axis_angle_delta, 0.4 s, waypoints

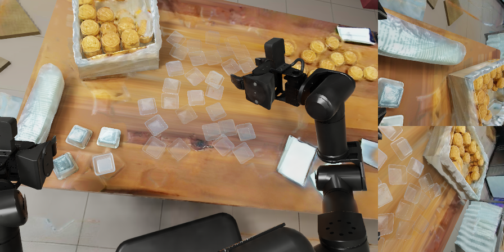R 569 -333 222, 78 20 -59, 26 -97 1, 105. L 584 321 153, 69 -32 -65, -41 -91 1, 105. Camera 204 145 990, 28 -28 -92, -39 -91 16

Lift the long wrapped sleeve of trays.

left position: 5.1 4.2 -2.8; rotation: 0.42 0.76 -0.50 10.8
